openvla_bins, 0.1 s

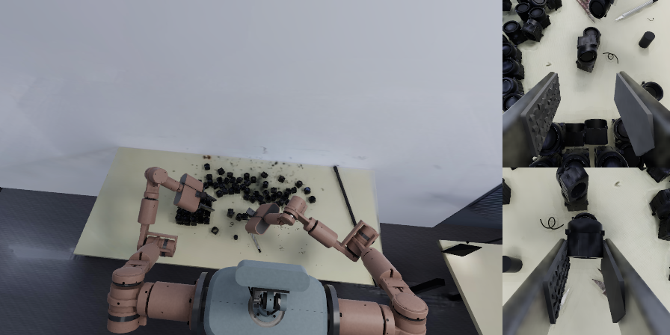R -18 238 1405, -48 13 87, 57 -70 43, 25. L -183 175 1401, 68 46 57, -14 85 -51, 44. Camera 1396, 1 -51 -86

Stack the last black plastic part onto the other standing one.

124 127 131 128 128 128 58 128 128 128 128 128 128 138
